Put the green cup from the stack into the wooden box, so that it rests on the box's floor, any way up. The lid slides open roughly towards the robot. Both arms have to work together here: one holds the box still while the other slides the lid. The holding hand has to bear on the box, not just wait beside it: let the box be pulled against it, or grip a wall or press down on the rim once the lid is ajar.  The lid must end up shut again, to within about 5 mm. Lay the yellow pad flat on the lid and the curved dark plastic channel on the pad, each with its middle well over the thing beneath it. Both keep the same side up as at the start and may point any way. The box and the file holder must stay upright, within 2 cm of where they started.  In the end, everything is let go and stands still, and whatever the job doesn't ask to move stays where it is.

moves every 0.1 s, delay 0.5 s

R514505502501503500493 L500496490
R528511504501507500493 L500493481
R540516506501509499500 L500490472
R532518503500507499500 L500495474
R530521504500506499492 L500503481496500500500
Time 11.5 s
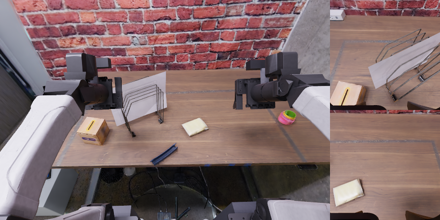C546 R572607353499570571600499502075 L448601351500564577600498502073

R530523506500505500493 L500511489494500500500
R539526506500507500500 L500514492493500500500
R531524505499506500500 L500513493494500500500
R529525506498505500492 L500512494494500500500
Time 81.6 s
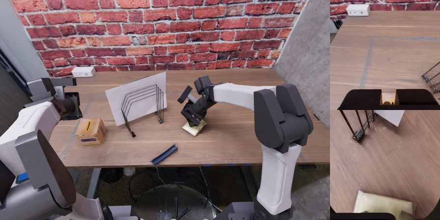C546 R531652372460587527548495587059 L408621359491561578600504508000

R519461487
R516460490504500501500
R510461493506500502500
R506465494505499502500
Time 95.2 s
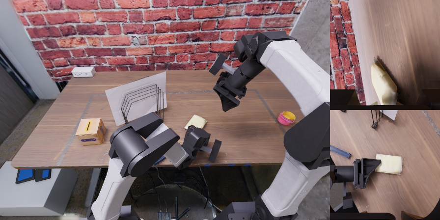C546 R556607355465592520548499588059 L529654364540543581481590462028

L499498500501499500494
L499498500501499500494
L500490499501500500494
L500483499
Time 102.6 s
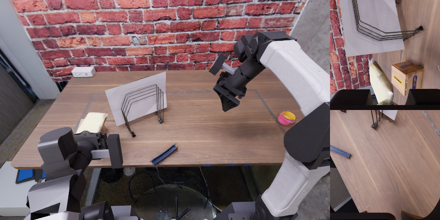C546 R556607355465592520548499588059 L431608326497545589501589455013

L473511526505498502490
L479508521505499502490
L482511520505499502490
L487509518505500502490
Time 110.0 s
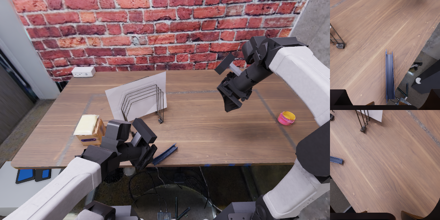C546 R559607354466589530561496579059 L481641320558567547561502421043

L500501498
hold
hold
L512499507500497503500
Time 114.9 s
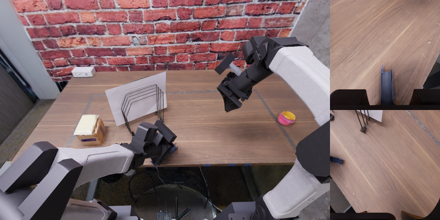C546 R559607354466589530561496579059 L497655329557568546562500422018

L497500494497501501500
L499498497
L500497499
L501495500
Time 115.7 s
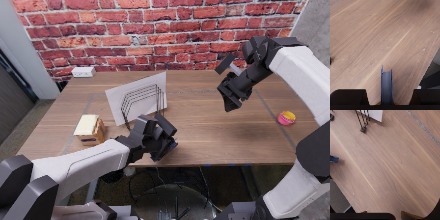C546 R559607354466589530561496579059 L497647330557568546562500422018

hold
hold
hold
hold
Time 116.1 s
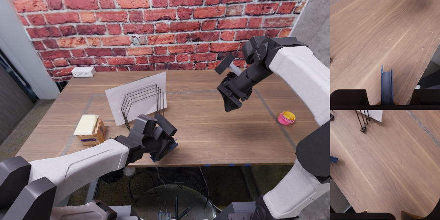C546 R559607354466589530561496579059 L497646330558567545561500421018

L486495500501498501500
L472490499501496501500
L460485498500495501500
L456487495499496501500
L456492491497498502500
L458494488496499502500
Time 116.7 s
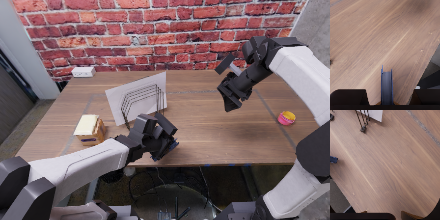C546 R559607354466589530561496579059 L497646330559567545561500421018

L460492488496499502500
L461490488496500501500
L462489489496500501500
L462490489496500501500
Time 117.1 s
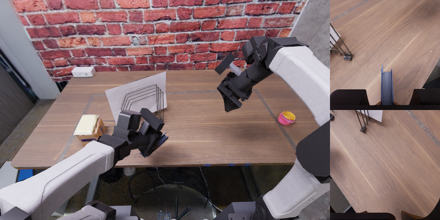C546 R559607354466589530561496579059 L483639332555564553568502427018

L464490488496501500500
L464490488497501500500
L465491491497501500500
L465494494496501500500
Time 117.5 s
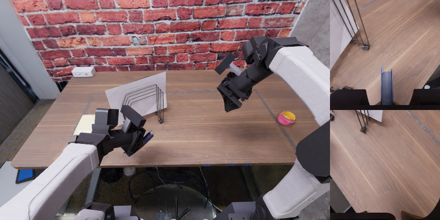C546 R559607354466589530561496579059 L469634331551565556573503431018

L466496497495501499500
L466497502496501499500
L467496506497501498500
L468496510498501498500
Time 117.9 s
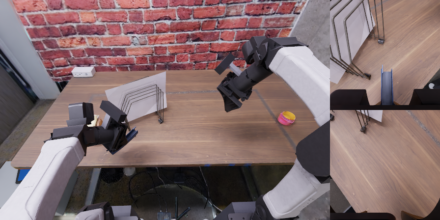C546 R559607354466589530561496579059 L454628331547565559576504436018

L468497514498500498500
L468499518498500499500
L469500521498499499500
L469501523
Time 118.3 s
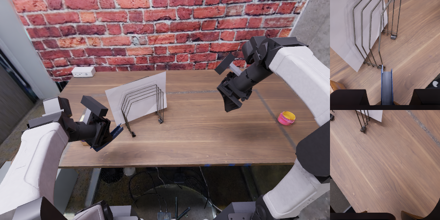C546 R559607354466589530561496579059 L441624333544567560579503438018

L469501525498498498500
L469502526498498498500
L472505525498498498500
L476508522498498498500
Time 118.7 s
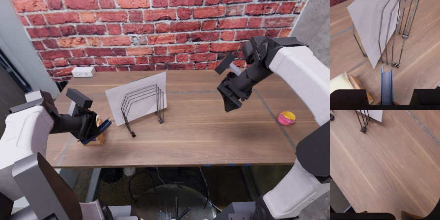C546 R559607354466589530561496579059 L429622340543567560580503440018

L481510517498498498500
L485510514498498497500
L489509510498498498500
L494512507498499498500
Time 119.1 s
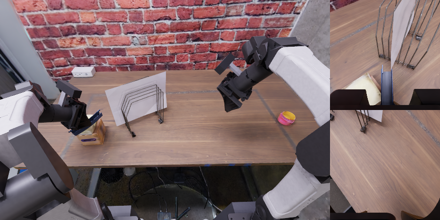C546 R559607354466589530561496579059 L418620349541567562582503442018

L498515505498499498500
L499518505
L499520505
L500522504498499498500
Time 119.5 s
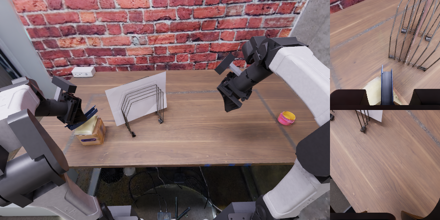C546 R559607354466589530561496579059 L413621354540567562582503443018

L501525503497499497500
L502525502497498497500
L502522502497498497500
L502519501497499497500
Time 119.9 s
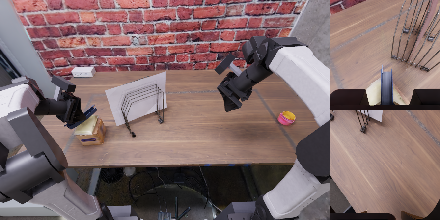C546 R559607354466589530561496579059 L412621355540567563582505443018

L502515502497499497500
L502515501497499497500
L502515501497499497500
L502515501497499497500
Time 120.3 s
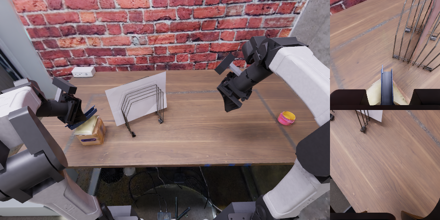C546 R559607354466589530561496579059 L412624356539567563583504444018

L503514500497500497500
L503510499497500498500
L502504499
hold
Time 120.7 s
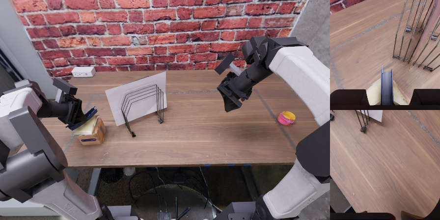C546 R559607354466589530561496579059 L411624356539566564583504444018

hold
hold
L501501499500500500528
L501501499500500500528
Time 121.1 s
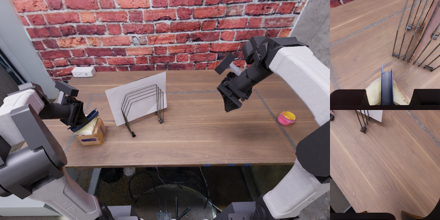C546 R559607354466589530561496579059 L412628356540567562583501445018

L500500499500500500520
L499497500
L498497501
L498497501
L498497501
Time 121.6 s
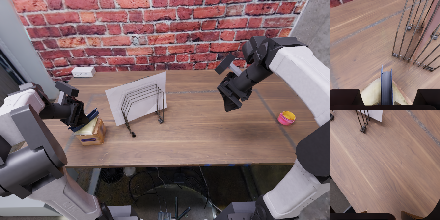C546 R559607354466589530561496579059 L412628356541567562583500444047

L498497501
L498497501
L498497501
L495486496
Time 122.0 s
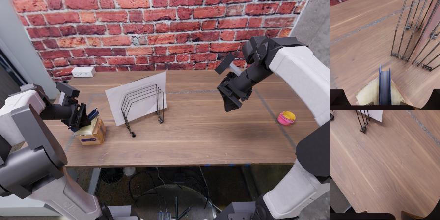C546 R559607354466589530561496579059 L413629356541567561583500444046

L493475491
L489466483
L486464475
L485471465
L486478459
L488484458498503499500
L494487467499504499500
L497488473500504499500
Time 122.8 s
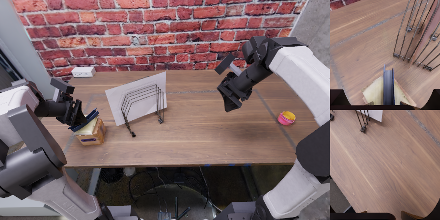C546 R559607354466589530561496579059 L408621354539567563584502446046

L499490477500504499500
L498491479500504499500
L497492482501503499500
L497494485501503499500
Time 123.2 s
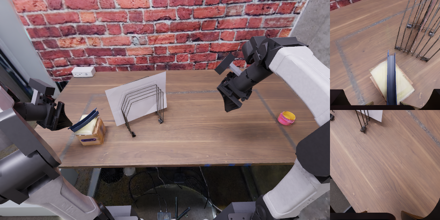C546 R559607354466589530561496579059 L400616343538568563585501448046

L499497488500503498500
L499497490500503498500
L498498492
L498499491
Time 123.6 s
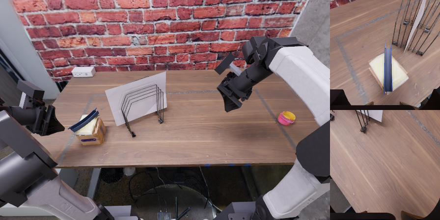C546 R559607354466589530561496579059 L398613337539568562584501446046

L498499491
L499499494
L500500497
hold
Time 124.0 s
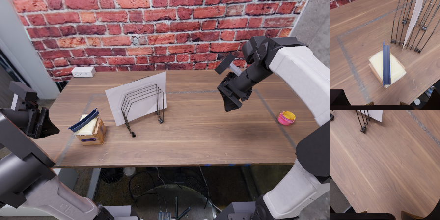C546 R559607354466589530561496579059 L397612333539568561584501445046

hold
hold
hold
hold
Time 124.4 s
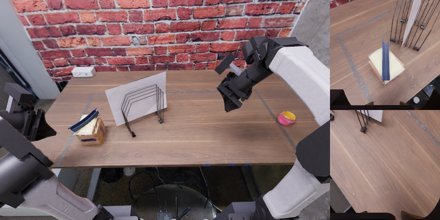C546 R559607354466589530561496579059 L396612331540568561583501445046

hold
hold
hold
hold
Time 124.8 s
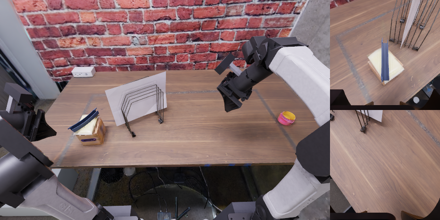C546 R559607354466589530561496579059 L396612331541568561583500444046

hold
hold
hold
hold
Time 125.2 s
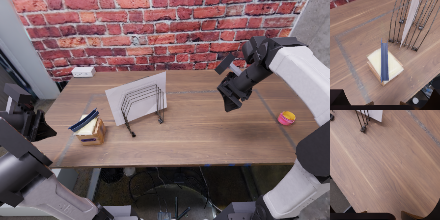C546 R559607354466589530561496579059 L396612331542567561583500444046

hold
hold
hold
hold
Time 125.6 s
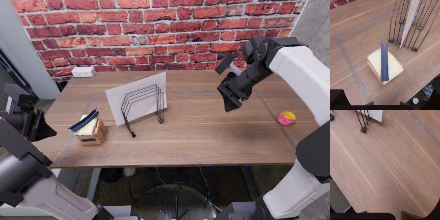C546 R559607354466589530561496579059 L396612331542567561583500444046

hold
hold
hold
hold
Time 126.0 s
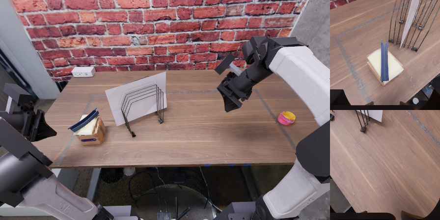C546 R559607354466589530561496579059 L396612331542567561583500444046

done
